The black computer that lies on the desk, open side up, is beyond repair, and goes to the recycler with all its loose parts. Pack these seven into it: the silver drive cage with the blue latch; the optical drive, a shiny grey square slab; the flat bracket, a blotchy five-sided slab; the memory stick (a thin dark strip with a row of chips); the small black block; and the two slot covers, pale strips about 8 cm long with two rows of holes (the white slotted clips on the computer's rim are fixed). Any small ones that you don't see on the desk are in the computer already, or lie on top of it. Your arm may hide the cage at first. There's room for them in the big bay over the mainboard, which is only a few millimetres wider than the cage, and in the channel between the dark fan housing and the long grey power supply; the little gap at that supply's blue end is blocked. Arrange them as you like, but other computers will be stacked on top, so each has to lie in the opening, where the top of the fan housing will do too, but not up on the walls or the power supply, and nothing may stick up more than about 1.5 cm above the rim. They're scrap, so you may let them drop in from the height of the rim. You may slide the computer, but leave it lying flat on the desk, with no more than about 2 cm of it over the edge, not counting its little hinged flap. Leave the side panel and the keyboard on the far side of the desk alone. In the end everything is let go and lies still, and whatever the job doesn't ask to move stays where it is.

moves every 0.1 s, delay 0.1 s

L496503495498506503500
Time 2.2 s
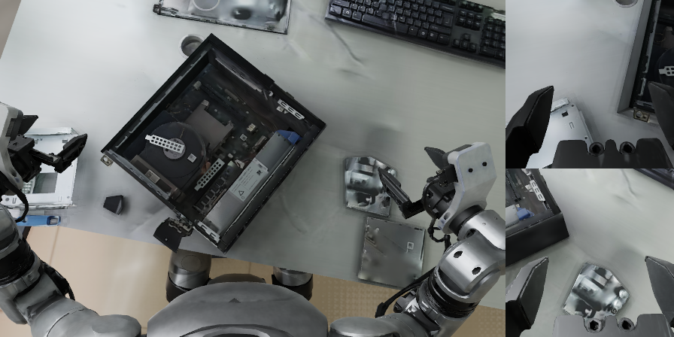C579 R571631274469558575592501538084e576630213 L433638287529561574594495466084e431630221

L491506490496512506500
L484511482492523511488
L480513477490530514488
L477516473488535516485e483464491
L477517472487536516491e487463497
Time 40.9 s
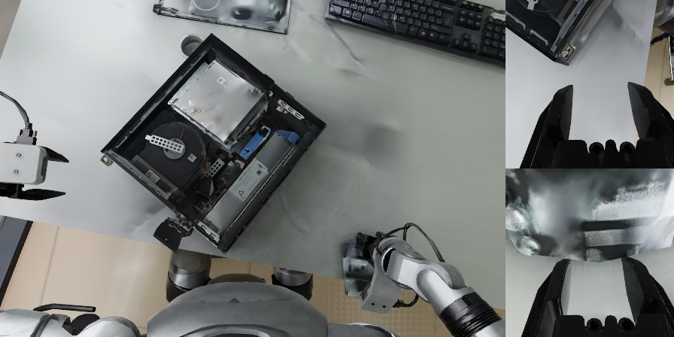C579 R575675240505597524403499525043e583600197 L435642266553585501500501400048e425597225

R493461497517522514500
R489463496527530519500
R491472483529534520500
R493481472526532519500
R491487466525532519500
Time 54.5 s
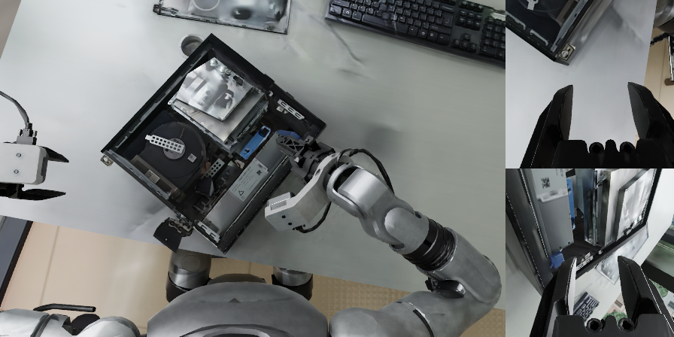C579 R524638280454572552446431547036e580612229 L435642266553585501500501400048e425597225

done
